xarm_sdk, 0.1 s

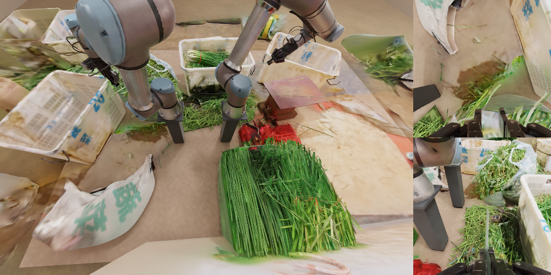R 333 -492 528, -13 73 -67, 98 18 0, 5. L 111 524 546, -3 2 -100, 51 86 0, 26. Camera -593 19 1147, 47 -4 -88, -4 -100 3
right.set_servo_cartesian([332.7, -492.2, 528.4, 179.7, -47.8, 100.4])
right.set_gripper_position(52)
left.set_servo_cartesian([110.7, 524.1, 545.8, -179.9, -2.0, 149.2])
left.set_gripper_position(248)

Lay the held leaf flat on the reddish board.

right.set_servo_cartesian([313.7, -606.4, 486.9, 179.8, -47.9, 105.5])
right.set_gripper_position(0)
left.set_servo_cartesian([-7.0, 511.0, 514.1, -180.1, -1.5, 166.7])
left.set_gripper_position(252)
